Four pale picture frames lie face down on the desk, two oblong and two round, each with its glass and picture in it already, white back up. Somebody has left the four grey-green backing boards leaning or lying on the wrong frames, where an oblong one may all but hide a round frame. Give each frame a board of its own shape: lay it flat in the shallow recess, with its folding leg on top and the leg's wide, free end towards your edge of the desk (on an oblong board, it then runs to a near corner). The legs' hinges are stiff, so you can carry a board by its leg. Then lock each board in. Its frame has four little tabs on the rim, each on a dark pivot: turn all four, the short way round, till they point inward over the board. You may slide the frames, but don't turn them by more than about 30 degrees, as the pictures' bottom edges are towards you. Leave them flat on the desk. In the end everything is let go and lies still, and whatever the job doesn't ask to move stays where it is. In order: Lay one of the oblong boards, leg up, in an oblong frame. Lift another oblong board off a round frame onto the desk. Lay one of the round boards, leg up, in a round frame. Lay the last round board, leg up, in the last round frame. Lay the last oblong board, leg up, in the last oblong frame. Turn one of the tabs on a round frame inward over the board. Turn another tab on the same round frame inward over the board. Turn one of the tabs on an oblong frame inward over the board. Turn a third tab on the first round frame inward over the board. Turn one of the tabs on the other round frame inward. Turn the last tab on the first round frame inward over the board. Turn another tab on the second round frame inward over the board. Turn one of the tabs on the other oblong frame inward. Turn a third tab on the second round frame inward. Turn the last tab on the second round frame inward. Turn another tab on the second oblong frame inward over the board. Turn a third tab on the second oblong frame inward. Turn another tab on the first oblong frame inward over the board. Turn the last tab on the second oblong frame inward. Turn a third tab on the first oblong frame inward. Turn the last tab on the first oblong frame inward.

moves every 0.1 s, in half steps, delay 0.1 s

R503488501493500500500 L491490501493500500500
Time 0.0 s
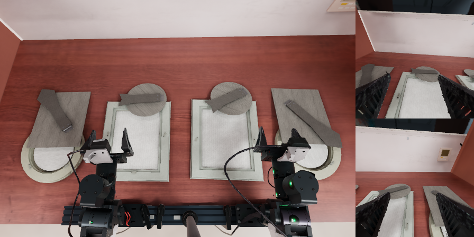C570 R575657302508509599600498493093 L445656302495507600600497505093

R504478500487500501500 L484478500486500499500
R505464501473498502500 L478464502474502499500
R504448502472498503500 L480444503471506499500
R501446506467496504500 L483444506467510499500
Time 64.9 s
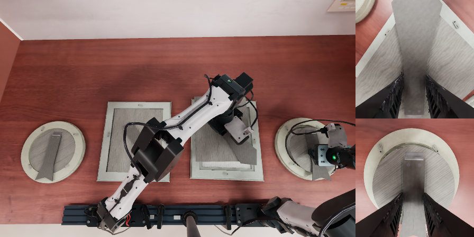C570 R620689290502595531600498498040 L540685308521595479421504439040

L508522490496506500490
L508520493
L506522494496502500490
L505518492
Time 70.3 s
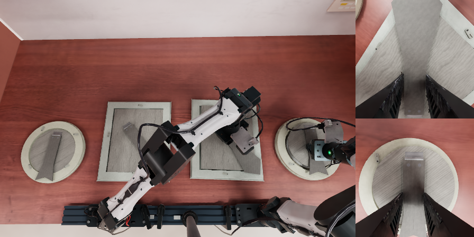C570 R621691295506594534600495497040 L546694301520595478419503442040

R496508498498498504490 L498506501
R496508498 L500506500
R496510498498500504490 L498506501
R496510498498500504490 L496506500
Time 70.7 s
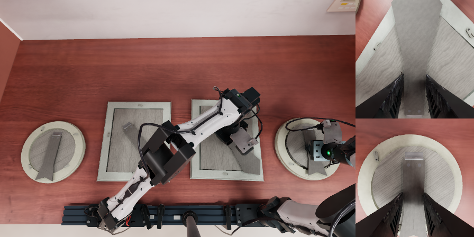C570 R621693295504594533600497497040 L546695301520595478419503442040

R496508498 L490506503498498501490
R498506497498500504490 L484506505
R497506495 L480506503
R497506495 L479504501
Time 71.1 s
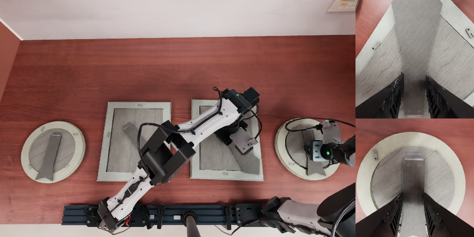C570 R620694294503595532600498497039 L546695301520595477420503441040

R495506491 L485502495
R494506490 L489504490
R494506490 L489504493
R493506488 L490504495
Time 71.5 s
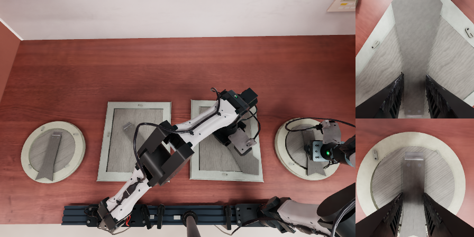C570 R620694294503595532600498497039 L545695301521595477420503440040

R489506486 L491504496
R489506486 L493504497
R488506488 L493504497
R490506487 L493504497
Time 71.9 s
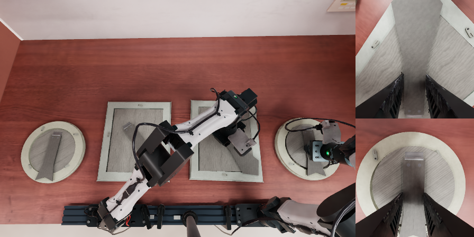C570 R620694294504594533600497497040 L545695300521595477420503440040

R488506488 L493504497
R490506487 L493504497
R490506487 L493504497
R490506487 L495502499
R492504491 L496502500
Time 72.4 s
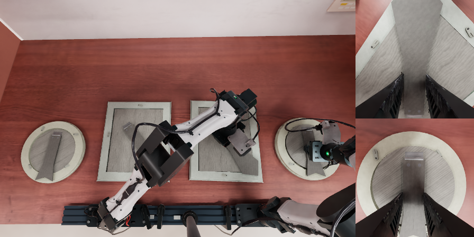C570 R620694294503594533600498497039 L544695300521595477420503440040

R496504493 L496502500
R497504495 L496502500
L496502500
L496502500
